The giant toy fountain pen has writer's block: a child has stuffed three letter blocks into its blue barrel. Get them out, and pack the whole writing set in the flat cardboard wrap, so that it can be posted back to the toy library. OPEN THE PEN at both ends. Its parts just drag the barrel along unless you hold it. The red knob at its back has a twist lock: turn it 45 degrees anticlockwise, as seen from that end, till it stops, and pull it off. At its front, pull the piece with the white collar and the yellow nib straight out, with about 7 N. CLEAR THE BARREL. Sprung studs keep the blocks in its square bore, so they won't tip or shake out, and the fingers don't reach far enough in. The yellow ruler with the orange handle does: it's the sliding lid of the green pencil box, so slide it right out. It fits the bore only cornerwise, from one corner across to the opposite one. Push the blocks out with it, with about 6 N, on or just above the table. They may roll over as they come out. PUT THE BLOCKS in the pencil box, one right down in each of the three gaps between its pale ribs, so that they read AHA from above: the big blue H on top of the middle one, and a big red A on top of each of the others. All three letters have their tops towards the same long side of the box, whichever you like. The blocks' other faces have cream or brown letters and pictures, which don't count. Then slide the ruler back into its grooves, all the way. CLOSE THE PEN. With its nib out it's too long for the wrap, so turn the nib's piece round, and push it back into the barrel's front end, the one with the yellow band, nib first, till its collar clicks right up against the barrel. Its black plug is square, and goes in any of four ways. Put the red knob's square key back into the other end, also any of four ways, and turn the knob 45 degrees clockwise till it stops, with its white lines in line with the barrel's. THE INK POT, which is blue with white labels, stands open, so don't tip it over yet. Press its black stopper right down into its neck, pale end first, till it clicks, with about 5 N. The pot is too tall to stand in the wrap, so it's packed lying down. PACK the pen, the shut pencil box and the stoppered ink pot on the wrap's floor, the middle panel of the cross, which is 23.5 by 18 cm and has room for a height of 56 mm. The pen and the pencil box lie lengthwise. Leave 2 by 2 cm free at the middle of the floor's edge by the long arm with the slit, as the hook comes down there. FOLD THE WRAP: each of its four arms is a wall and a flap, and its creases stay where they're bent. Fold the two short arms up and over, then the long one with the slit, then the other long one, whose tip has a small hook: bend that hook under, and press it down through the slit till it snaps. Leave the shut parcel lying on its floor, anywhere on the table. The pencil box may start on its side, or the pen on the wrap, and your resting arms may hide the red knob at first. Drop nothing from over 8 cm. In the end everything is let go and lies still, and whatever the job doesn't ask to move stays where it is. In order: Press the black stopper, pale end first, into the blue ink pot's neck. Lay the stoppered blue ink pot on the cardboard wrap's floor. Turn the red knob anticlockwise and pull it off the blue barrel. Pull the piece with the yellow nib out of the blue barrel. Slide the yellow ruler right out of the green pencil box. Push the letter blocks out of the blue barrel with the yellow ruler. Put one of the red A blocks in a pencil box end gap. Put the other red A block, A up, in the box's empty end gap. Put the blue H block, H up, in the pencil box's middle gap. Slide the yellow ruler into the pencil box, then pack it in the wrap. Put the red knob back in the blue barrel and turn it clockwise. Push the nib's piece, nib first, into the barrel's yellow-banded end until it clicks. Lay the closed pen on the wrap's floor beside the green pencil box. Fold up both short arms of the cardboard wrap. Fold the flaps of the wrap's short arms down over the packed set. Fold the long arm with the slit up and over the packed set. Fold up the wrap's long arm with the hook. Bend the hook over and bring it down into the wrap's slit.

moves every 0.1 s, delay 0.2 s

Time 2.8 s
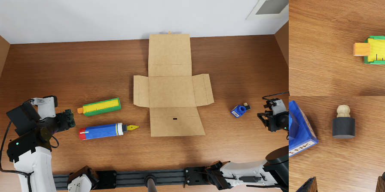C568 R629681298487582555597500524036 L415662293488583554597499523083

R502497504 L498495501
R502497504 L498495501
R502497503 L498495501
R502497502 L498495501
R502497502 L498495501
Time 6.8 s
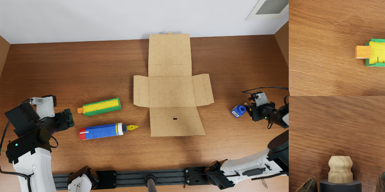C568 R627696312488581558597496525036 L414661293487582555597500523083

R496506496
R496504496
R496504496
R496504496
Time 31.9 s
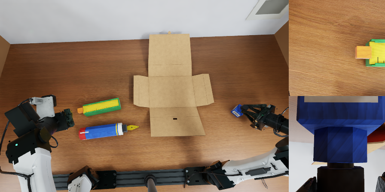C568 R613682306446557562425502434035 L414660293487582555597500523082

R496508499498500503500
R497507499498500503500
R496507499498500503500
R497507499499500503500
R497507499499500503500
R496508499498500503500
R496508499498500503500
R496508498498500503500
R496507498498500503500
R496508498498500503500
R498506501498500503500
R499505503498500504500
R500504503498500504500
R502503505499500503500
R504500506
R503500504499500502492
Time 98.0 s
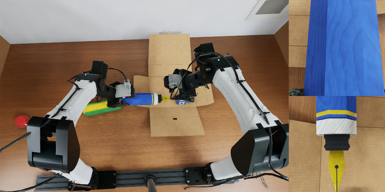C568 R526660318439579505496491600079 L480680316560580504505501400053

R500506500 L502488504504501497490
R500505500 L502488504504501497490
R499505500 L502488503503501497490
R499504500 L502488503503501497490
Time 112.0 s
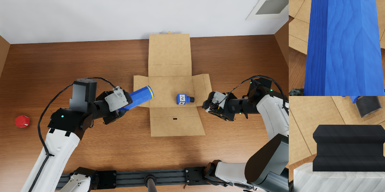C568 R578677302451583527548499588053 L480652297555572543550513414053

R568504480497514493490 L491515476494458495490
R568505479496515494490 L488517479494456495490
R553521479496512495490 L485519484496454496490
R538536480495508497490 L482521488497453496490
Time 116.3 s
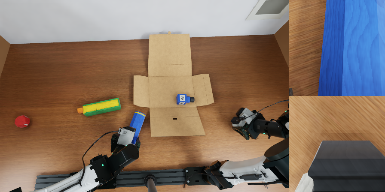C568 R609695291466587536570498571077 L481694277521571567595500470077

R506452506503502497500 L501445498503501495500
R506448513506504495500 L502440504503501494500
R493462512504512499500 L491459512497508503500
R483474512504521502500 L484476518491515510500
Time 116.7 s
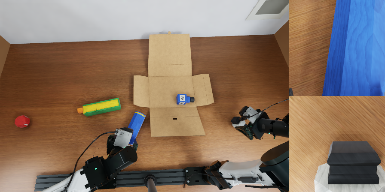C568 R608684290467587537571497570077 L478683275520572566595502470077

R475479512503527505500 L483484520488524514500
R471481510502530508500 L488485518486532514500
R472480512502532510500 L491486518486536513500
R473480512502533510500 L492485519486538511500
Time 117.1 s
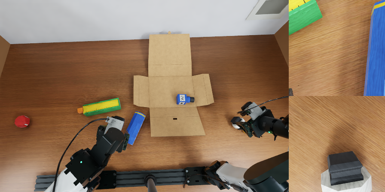C568 R603675293480586547584490554077 L467676283512582557594510467077

R473481511501534511500 L491484521487537510500
R476482509500535511500 L490482524489536510500
R478484507500536510500 L487482526490535510500
R480485507499536510500 L483483527490533511500
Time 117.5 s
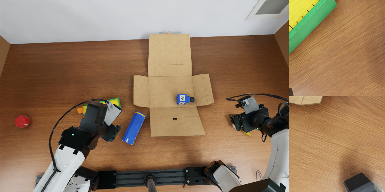C568 R594667297491581558596491528077 L459674290509593534580513442077

R487482508500533508500 L481484528490531511500
R494478510502530506500 L480484528490530511500
R502489505500523504500 L478485528490529512496
R507497501498516503500 L475485528490528513500
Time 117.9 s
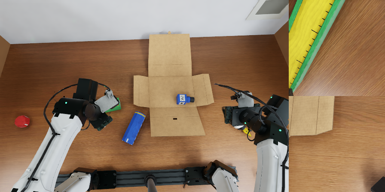C568 R586661300502580560600497501077 L452670298504599516560510421077

R508499502498510502500 L475488526489527514500
R505498503499505501500 L475490523489527514500
R504498503499503500500 L476496521491522512500
R503498503 L476501520493518509500
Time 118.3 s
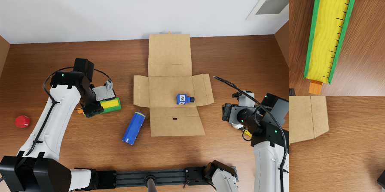C568 R587661299507581559599499489077 L444666306492600502538505407074

R502498504 L482512511495512505500
R502498504 L489521501495508502500
R502498504 L497516498497505499500
R502498504 L502511495496503498500
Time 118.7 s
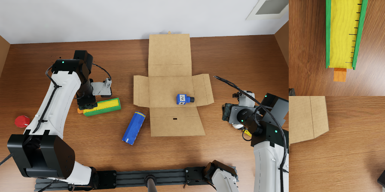C568 R587661299507581559599499489077 L438668311484599499525503403074

R502498504 L503507497497502498500
R502497504 L503506497498501498500
R501495503 L503506497498501498500
R501495503 L503506497497501498500
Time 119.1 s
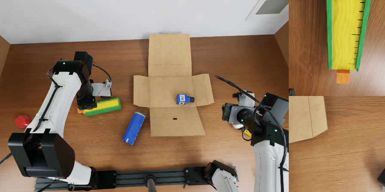C568 R587662299507582557599500488077 L438669310484599498524502403074

R500495503 L503506497497501498500
R500495503 L503506497497502498500
R500495503 L503506497498502498500
R501495502 L503506497498501498500
R501495503 L503506497497501498500
R500496502 L503506497497501498500
R500498501 L502506497497501498500
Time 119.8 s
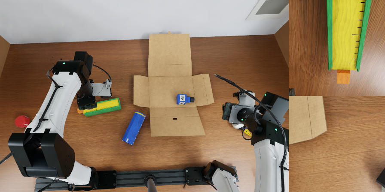C568 R588661300508581558599499487077 L438669310484599498524502403074

R500498501 L502506497497501498500
R500498501 L503506497497501498500
R500498501 L503506497497502498500
R500498501 L503506497497502498500
R500498501 L503506497497501498500
R500498501 L503506497497501498500
L503506497497501498500
L503506497498501498500
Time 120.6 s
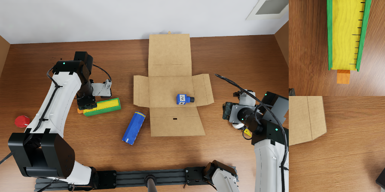C568 R588660300508581558599499487077 L438669310484599498524502403074

L503506497497501498500
L502505497498501498500
L502505497498501498500
L502505497498501498500
L502505497498501498500
L512516498498503498500
L522527500498504498500
L525530498497504498500
L525535497496502499500
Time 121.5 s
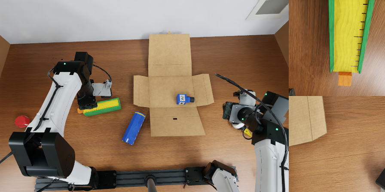C568 R588660300508581558599499488077 L439672311484599500522503403074

L519536497497500499500
L515533496497500499500
L507529493496499498500
L502524494497498498500
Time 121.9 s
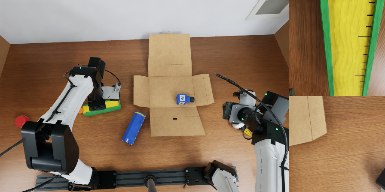C568 R588660300508581558599499488077 L446683312484599499519502402074

L499522494497498498500
L499520493497498499500
L500518493497499499500
L500516494498499498500
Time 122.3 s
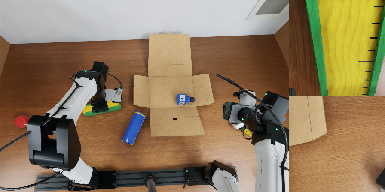C568 R588660300508581558599499488077 L446688312484599499519502402074

L499515494498499498500
L499515494497499498500
L499515494497499499500
L499513494497499499500
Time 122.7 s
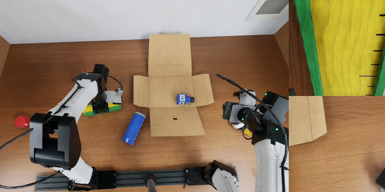C568 R588660300508581558599499488077 L446691312484599499520502402074

L500509493497500499500
L501507494
L501506495
L501506495
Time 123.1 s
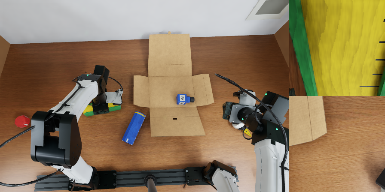C568 R588660300508581558599499488077 L446693312484599498520501402074

L502506495
L501506495
L501506495
L502506495
L502506495
L501506495
L501506495
L502506495
L501506495
L501506495
L502506495
L502508493497500497500
L503510491497500497500
L502510492497500497500
L502508493497500497500
L502506495498500497500
L502506495498500497500
L502504496
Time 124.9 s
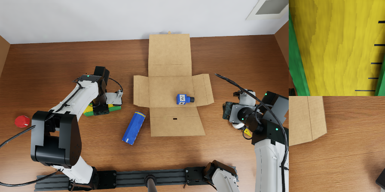C568 R588660300508581558599499488077 L445694311484599497520501402074

L501502498498500498500
L501502498
L501502499
L502502499
L502502499
L502502500
L502502500
L502502500
L502501500
hold
L502501500
L502500500
L502500500
L502501500
L503500500500500498492
L503500500500500498492
L503500500500500498484
L502500500500500498484
L502501500500500498484
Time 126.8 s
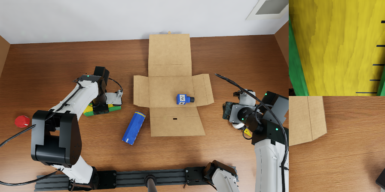C568 R588660300508581558599499488077 L445694311484599497520500402060

L502500500500500499484
L502500499500500499484
L502500499500500499492
L502500499500500499492
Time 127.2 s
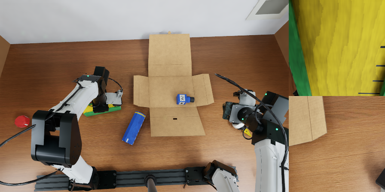C568 R588660300508581558599499488077 L445694311484599497520500402047

R482500500503490501500 L503480500501500498492
R464501500506480502500 L503459502503500498490
R452500501508472502495 L508440506505500497490
R447504500508469504495 L513426513510501497490
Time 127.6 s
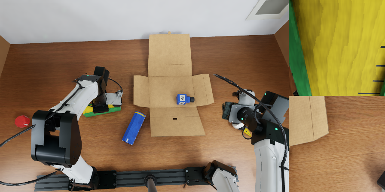C568 R584659301505580560600499494077 L445693308484598492520495402047

R447506501507468504493 L518443515509493498490
R447506500507467505495 L521466513505484498490
R447508500506467505494 L521484509502474498490
R447511500504467506500 L519493507501467498490
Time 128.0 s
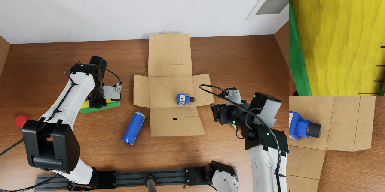C568 R570658303484574565597500524069 L448675311485599495524499403047

R446512499504467506494 L518495507501463498490
R447511497504467505495 L519493507502461498490
R447501499508467505493 L520493508503460498490
R449493502510467505495 L521494507502460498490
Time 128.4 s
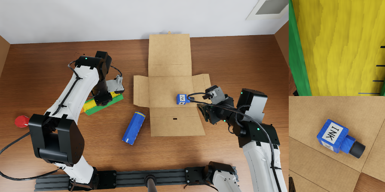C568 R554658305461569561584500554061 L452675313487599489554497416047

R449493501510467505494 L523495507501460498490
R450492501510467505500 L524495507501460498490
R453491501511467505494 L525495507501460498490
R456492500511467505500 L524495507501460498490
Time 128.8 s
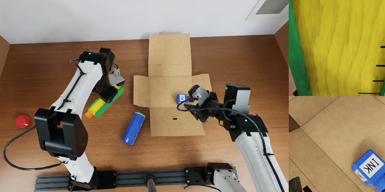C568 R539658306441564549563498578054 L456674315492599485582498442047

R458495502509474505500 L524495507501460497490
R459497503508481504500 L524495507501460497490
R467507499503489503500 L525495508501460497490
R476518496498494502500 L526495510502460497490
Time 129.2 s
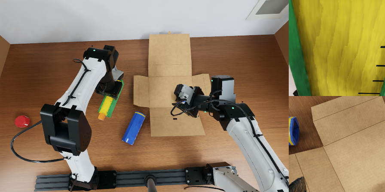C568 R526658308428559536539492592050 L462674317498599484597498477047

R489513498497498502500 L526495509502460497490
R498508498496500502500 L526495509501460497490
R502506498497501501500 L526495510501460496490
R502505497497501501500 L525495510501459496490
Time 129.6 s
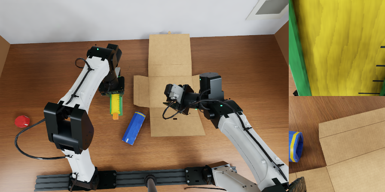C568 R520658309425556534534489593050 L467674319505599485599498515047

R501505497497501501500 L523494505501459496490
R501505497497501501500 L522493501500460497490
R502505497497501501500 L520493499500460497490
R502505497 L519493497499460497490
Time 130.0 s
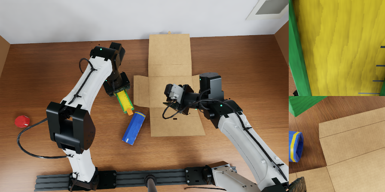C568 R520658309425556534534489593050 L473675322511599490586496551047

R502505498 L517491498500460497490
R502505498 L516488498501460496490
R501505497 L516487499502463497490
R501505497 L516486500503466498490
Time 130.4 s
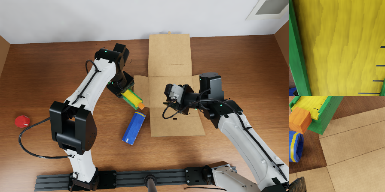C568 R520658309425556534534490593050 L477677323514599494561496579047

R502505497 L516496500501476499490
R502505498 L513506498499485500490
R502505498 L506501499500492500490
R501505497 L502496501500495500490
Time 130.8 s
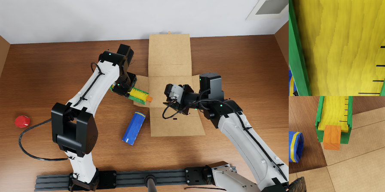C568 R520658309425556534534490593050 L481677324516599499538495592047

R501505497 L501496501
R502505498 L501496501
R502505497 L501496502
R502505497 L502496502
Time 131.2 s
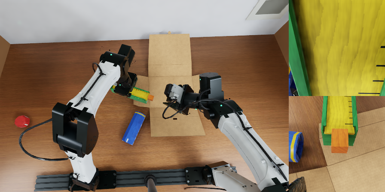C568 R520658309425556534534490593050 L482677324516599499535495594047

R502505497 L502496502
R502505497 L502496502
R501505497 L501496502
R501505497 L501496502
R500505497 L501496502
R500505497 L502496502
R500505497 L502496502
R501505497 L502496502
R501505497 L502496502
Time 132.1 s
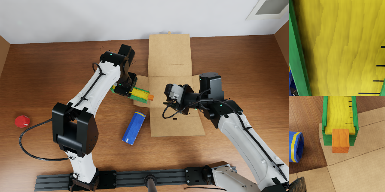C568 R520658309425556534535490593050 L482677324516599499534495594047

R490513501498499502500 L502496502
R479522504497498502500 L501497501
R473531504495498502500 L501498500
R474533502493499501500 L501498500
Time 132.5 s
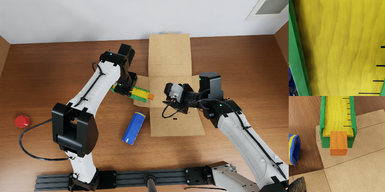C568 R517659312423554535534488593050 L482677325516599500534495594047

R482527502494501500500 L501498500
R486523501494502500500 L501498500
R488521501495501500500 L501498500
R490519500496501499500 L501498500
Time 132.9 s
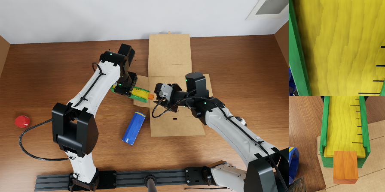C568 R509666314422553532532491594050 L482677325516599500534495594047

R492517499496501499500
R492514499
R494513499
R494512499
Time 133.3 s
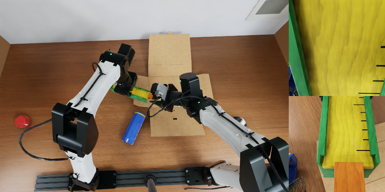C568 R506669315421554531533494594050 L482676325517599500534494594047

R494511499
R493511500
R496509500
R499507500
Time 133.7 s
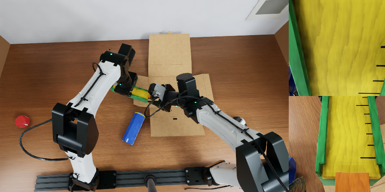C568 R504671316422554530533494594050 L482676325517599500534494594047

R500505500
R500504500
R500504500
R500504500
R500504500
R500504500
R500503500
R500503499
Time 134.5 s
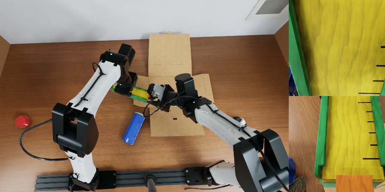C568 R504672316422555530533495594050 L482676325516599500534494594047

R500502499
R500502499
R500502499
R500502498
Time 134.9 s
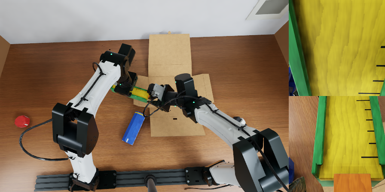C568 R504673316422555530533495594050 L482676325516599500534494594047

hold
hold
hold
hold
R500501498
R500501498
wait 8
R500500500501500500495
R500500500501500500495
R500499500501500500492
R500499500501500500492
R500499500501500500492
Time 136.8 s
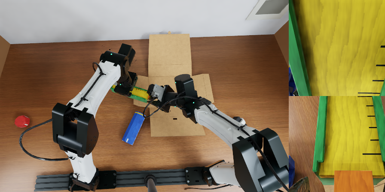C568 R504674316423555531534495594043 L482676325516599500534495594047

R499498499500499500492
R499498498500499501492
R498497498500499501492
R498497498500499501492
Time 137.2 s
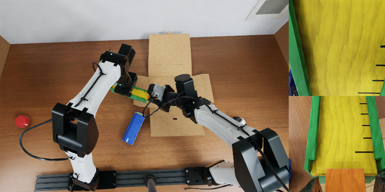C568 R504674316423556531534494594030 L482676324516599499534495594047

R498497499501499501492
R499497499501499501492
R499497499501499501492
R499497499501499501492
